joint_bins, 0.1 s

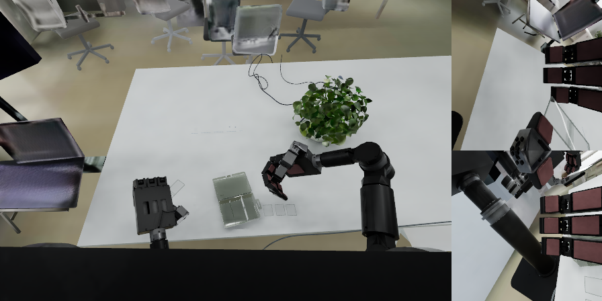R joints 121 -95 -71 -65 32 88 3, 440 -140 260, -6 99 14, -25 12 -96, 27, tips -21 93 159, -34 117 146, -39 139 124, -37 159 99. L joints 83 92 146 84 94 -73 110, 408 260 196, 73 -37 -58, -49 -87 -6, 33, tips -22 -99 155, -25 -140 155, -39 -150 124, -39 -169 98. Torso joints 28. Base. Camera 110 -2 948, 57 3 -82, 1 -100 -2

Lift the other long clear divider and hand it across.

128 128 128 128 128 128 128 59 128 128 128 128 128 128 128 128 128 128 128 128 128 127 129 130 128 132 128 67 128 128 128 128 128 128 128 128 128 128 128 128 128 128 128 128
